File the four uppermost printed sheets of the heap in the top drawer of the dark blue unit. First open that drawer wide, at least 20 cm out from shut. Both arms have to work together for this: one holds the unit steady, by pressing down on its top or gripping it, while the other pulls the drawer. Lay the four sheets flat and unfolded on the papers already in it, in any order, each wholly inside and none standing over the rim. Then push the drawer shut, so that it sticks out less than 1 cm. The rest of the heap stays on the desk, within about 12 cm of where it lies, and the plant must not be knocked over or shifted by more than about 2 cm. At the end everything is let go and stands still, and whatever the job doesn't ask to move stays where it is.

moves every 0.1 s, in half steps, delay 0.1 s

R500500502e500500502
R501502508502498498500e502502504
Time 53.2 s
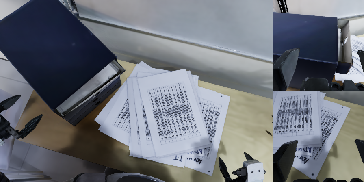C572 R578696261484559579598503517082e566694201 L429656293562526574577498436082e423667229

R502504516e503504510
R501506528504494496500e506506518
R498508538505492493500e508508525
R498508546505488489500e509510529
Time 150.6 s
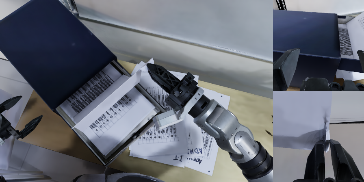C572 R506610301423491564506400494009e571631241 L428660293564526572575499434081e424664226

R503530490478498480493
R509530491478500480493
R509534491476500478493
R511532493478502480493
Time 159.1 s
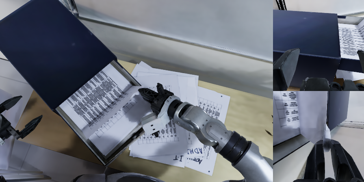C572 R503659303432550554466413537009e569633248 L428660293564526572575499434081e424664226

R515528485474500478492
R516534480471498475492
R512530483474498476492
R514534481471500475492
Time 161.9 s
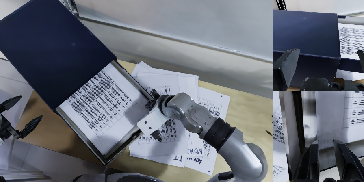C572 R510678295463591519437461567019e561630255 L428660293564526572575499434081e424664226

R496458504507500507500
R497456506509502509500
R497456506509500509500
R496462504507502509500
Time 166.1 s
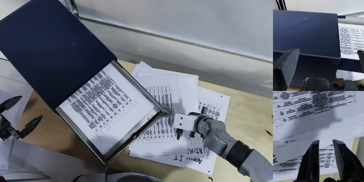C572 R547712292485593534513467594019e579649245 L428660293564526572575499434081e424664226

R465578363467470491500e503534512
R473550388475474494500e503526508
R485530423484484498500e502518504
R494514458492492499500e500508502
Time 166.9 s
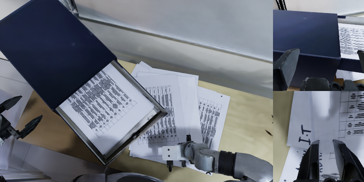C572 R540726268485598513494486599019e579656248 L428660293564526572575499434081e424664226

R501504488
R501502492
R502502496
hold
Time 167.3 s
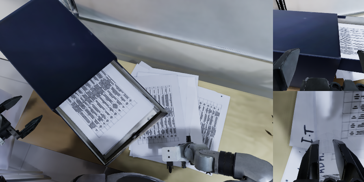C572 R540727267485598512493487599019e579656248 L428660293564526572575499434081e424664226

hold
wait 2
R500512500494498499500
R500524500490498499500
R500532502486498499500
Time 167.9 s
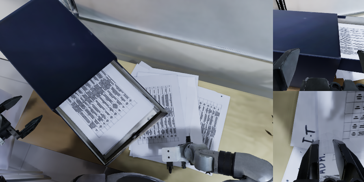C572 R540728267485598510492489599019e579657248 L428660293564526572575499434081e424664226

R502534502486500499500
R502534502486500499500
R502530502492500499500
R502526502
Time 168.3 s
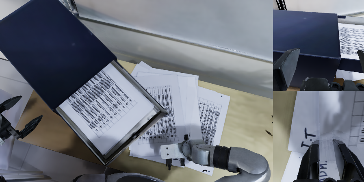C572 R540733267486599502491497600019e577660252 L428660293564526572575499434081e424664226

R500516500
R500508500
R500504500500500500482
R500502500500500500482
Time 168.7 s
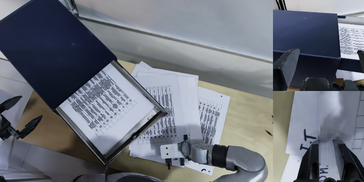C572 R540736267486599501491498600014e577661253 L428660293564526572575499434081e424664226

R500502500498500500492
R500502500498500500493
R500502500500500500493
R500490502504500502492
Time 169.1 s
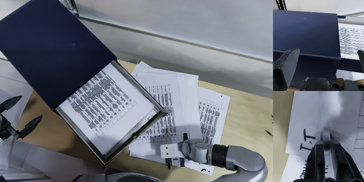C572 R540736267486599500491499600009e577661253 L428660293564526572575499434081e424664226

R498478504508500501492
R498466504512500501492
R497462506512500501492
R496468504510500501492
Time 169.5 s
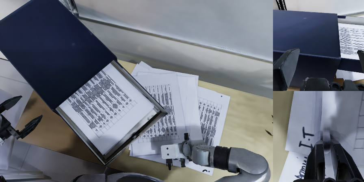C572 R541732268486599505491493599009e578659251 L428660293564526572575499434081e424664226

R500468504510500501492
R505468506510500503492
R505468506508500503492
R506472503506498501492e504472478
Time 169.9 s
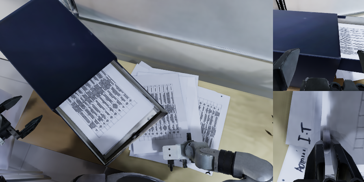C572 R542727269485598511492487599009e579656247 L428660293564526572575499434081e424664226

R515474505
R518480500502500502492
R516488496
R510490499
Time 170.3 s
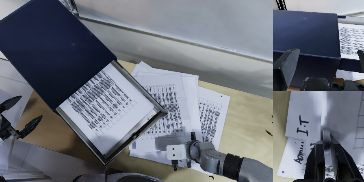C572 R544723269485598514492485599009e580652243 L428660293564526572575499434081e424664226

R510492501
R510494503
R510494503
R511494505
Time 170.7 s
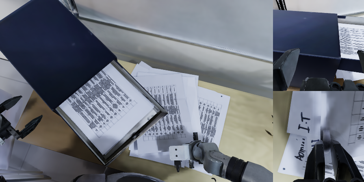C572 R546722269484598514492485598009e581651239 L428660293564526572575499434081e424664226

R510494503
R508494503
R508494503
R509494505
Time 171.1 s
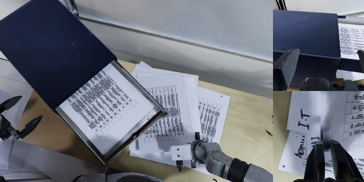C572 R547721269484598514492485598009e581650237 L428660293564526572575499434081e424664226

R511494505
R510494503
R510494503
R508494503
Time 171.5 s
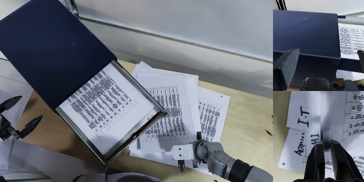C572 R548721269484598514492485598009e581650236 L428660293564526572575499434081e424664226

R508494503
R508494503
R506494503
R504496504
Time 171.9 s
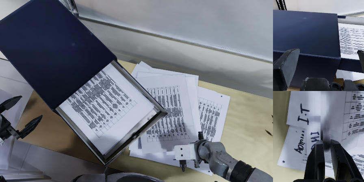C572 R549720269484598514492485598009e581650234 L428660293564526572575499434081e424664226

R502498504
R502498504
R502498502
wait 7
R505494514506500497492e500498500
R519472548517502492492e498494502
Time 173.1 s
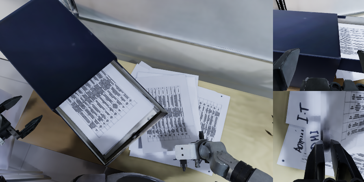C572 R550720270484598514492484598009e581649234 L428660293564526572575499434081e424664226

R535438597535506487492e496486502
R550394642555510483492e494478503
R560342667571516483492e492474501
R562286669581518484492e490470497
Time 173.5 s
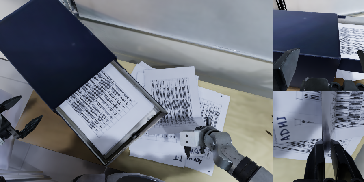C572 R556707287493592537493462592009e580647234 L428660293564526572575499434081e424664226

R560234647589522489492e487466493
R538310587562514494493e491478495
R534292557564514500493e491478491
R535246531575516505493e491476489
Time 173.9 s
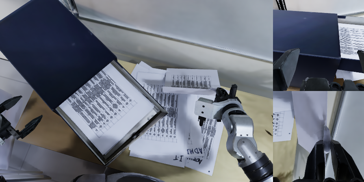C572 R565669310503567574498426567009e579641233 L428660293564526572575499434081e424664226

R526290520561512506493e491480491
R527294485559510510493e493482489
R526274455566510514493e491480485
R527246425576508519493e488478481
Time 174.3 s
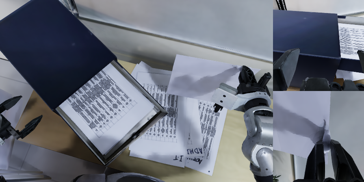C572 R570631312508533594506406533009e577638231 L428660293564526572575499434081e424664226

R526294415564504522493e490482483
R521352422548502520493e493488487
R515412446529500513493e495492492
R510462477513502507493e498498498
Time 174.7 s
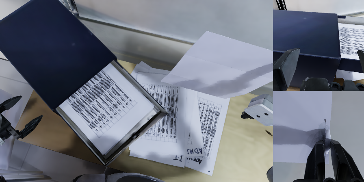C572 R573596298508497600517402495009e576635227 L428660293564526572575499434081e424664226

R504488496
hold
R500502504
R499502506
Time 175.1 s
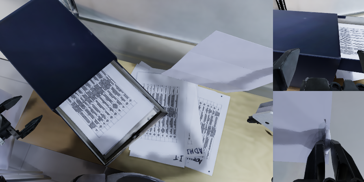C572 R574592295509493599519402491009e576635227 L428660293564526572575499434081e424664226

R499502506
R500502504
hold
R481496510500494496493e497496506
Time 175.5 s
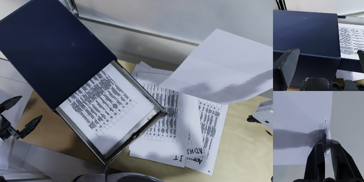C572 R574592296509493599519402491009e575635227 L428660293564526572575499434081e424664226

R436488528501478488493e490484519
R370480549502456480493e477470534
R308478556502434474493e465460550
R268486548504420476493e452456561
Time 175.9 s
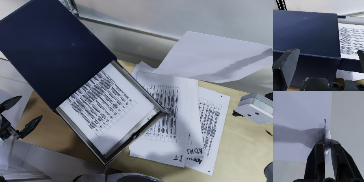C572 R559590302492493599511401494009e572631232 L428660293564526572575499434081e424664226

R251494526504410482493e444462564
R259498497503410492493e440470562
R289498476502416500493e441478556
R340494465503432508493e452488543
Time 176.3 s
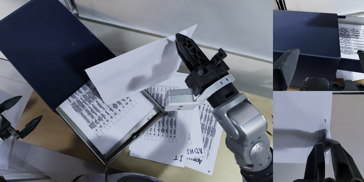C572 R514591307442498581499400496009e563624243 L428660293564526572575499434081e424664226

R398488465503454510493e468492525
R462486478503478510493e489498507
R495486488501492508493
R503488494
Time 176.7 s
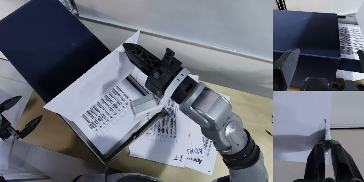C572 R495592303422496563501400496009e556623249 L428660293564526572575499434081e424664226

R508490497
R508492497
R506494497
R504494498
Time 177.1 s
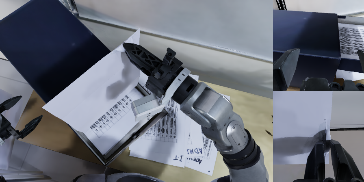C572 R495591303422496563503400496009e556623249 L428660293564526572575499434081e424664226

R504494498
R502494498
R502496498
hold
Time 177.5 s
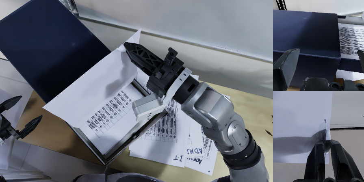C572 R496591303422495563504400496009e556623249 L428660293564526572575499434081e424664226

hold
hold
hold
hold
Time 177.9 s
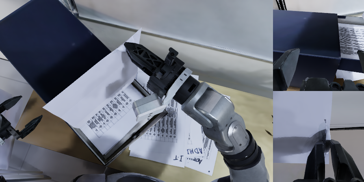C572 R496591303422495563504400496009e556623249 L428660293564526572575499434081e424664226

hold
hold
hold
R491506507
R483510516502500500493
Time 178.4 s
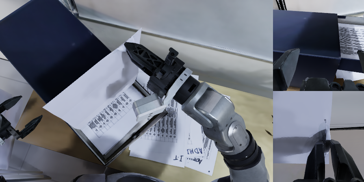C572 R496591303422495563504400496009e556623249 L428660293564526572575499434081e424664226

R478512522
R478516526502502502493
R483514528
R483518528502502504493
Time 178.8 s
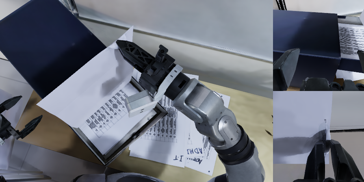C572 R492592305422493562505400495009e554623251 L428660293564526572575499434081e424664226

R481520528504500504493
R482518526504502504493
R484514518
R484514518506500503493
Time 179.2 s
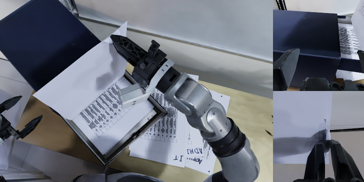C572 R489595309422491562507400493009e553624253 L428660293564526572575499434081e424664226

R486518521507500505493
R482522522509500507493
R485514513507500505493
R485516513509500505493
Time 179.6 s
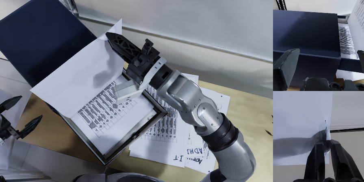C572 R486598312422486561510401490009e552625256 L428660293564526572575499434081e424664226

R486518517509502507493
R482522520511500509493
R482522520511500509493
R485516515511500509493
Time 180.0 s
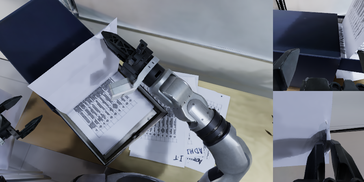C572 R483601315423479561515402485009e551627258 L428660293564526572575499434081e424664226

R498512498506500503493
R511508485
R518508476
R520508474500500498493
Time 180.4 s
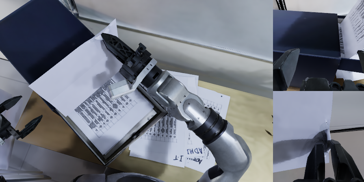C572 R484604315424476560517403482009e552628259 L428660293564526572575499434081e424664226

R518508474
R517508472498500498493
R512504477
R512504475
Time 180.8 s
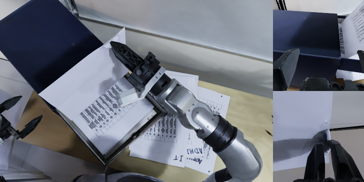C572 R488605312424477561516403483009e557628255 L428660293564526572575499434081e424664226

R514504475498498498493
R517504472
R515504470
R515506470500498498493
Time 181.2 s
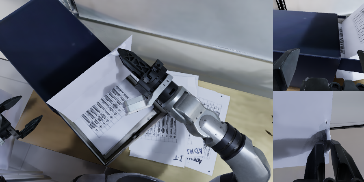C572 R492606308424478562515402484009e561628252 L428660293564526572575499434081e424664226

R515506470500498498493
R510504475
R510504475498496498493
R513504473
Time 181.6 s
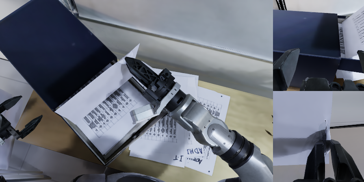C572 R495608304424480562514402485009e565629248 L428660293564526572575499434081e424664226

R517502470500498498493
R513506469
R513506469500498496493
R515508470
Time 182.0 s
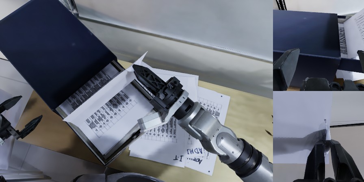C572 R500609300424481563513402486009e569630244 L428660293564526572575499434081e424664226

R510506475498496496493
R504516482489496489493
R503524486480496482493
R503520490482498484493
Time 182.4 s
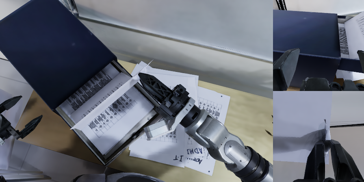C572 R502611297423488563509401491009e571631240 L428660293564526572575499434081e424664226

R505520491480500484493
R507526491478500480493
R507520493482500484493
R507522493480500482493
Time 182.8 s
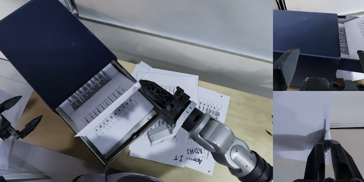C572 R503615295422505563497400503009e571631238 L428660293564526572575499434081e424664226

R509526493478500480493
R508520495480500484493
R508524495480500482493
R510528495478500480493
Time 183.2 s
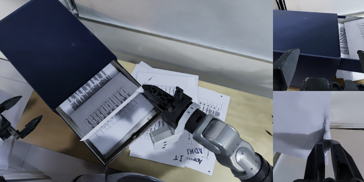C572 R505619293424520562486402515009e571630237 L428660293564526572575499434081e424664226

R508524495480500484493
R508526495478500482493
R507530493476500478493
R506524495480500482493
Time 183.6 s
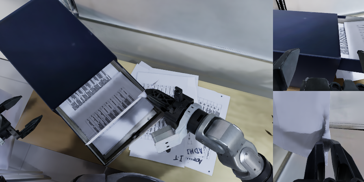C572 R506624291427536558475407527009e570629237 L428660293564526572575499434081e424664226

R508526495478502482493
R510530495476502480493
R508524495480500484493
R508524495480500482493
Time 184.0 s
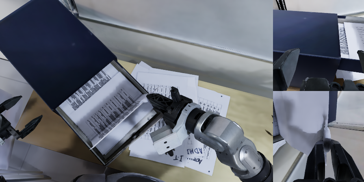C572 R508628290432552552464415538009e568627238 L428660293564526572575499434081e424664226

R507528493476500478493
R506524495480502482493
R502524504487502491493
R495528511491502495493
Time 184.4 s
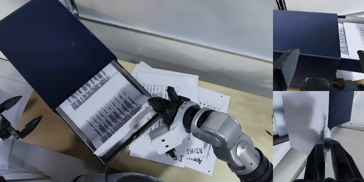C572 R509632288439565546455424547009e566626240 L428660293564526572575499434081e424664226

R489532513493500495493
R489534513493500495493
R491530515496500496493
R491528513496500496493
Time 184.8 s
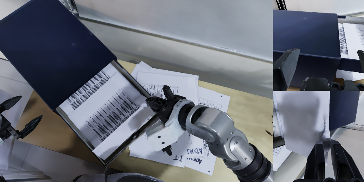C572 R507636290440567543453427550009e565626241 L428660293564526572575499434081e424664226

R493524511
R493522511498502496493
R495522511
R495520511496502496492
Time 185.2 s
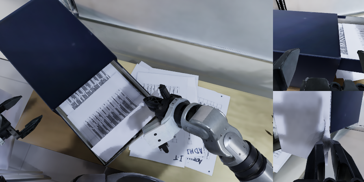C572 R506640291441569542453428551009e565626243 L428660293564526572575499434081e424664226

R495520511
R495516511
R497514510498500496493
R497514508
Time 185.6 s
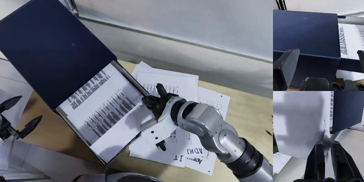C572 R505642292442570541452430552009e564626244 L428660293564526572575499434081e424664226

R497514508
R499512508
R497512506
R497512506
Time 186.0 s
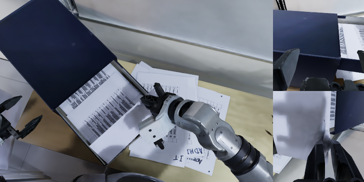C572 R505644293443572540451431553009e564626245 L428660293564526572575499434081e424664226

R497512506498500498493
R497512506
R497510506
R497510508500502498493
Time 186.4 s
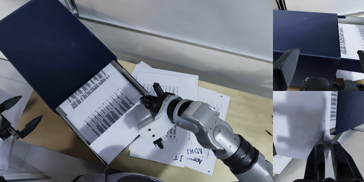C572 R504645293443572539451431553009e564626245 L428660293564526572575499434081e424664226

R497512506
R497512506498500496493
R497512506
R499508506
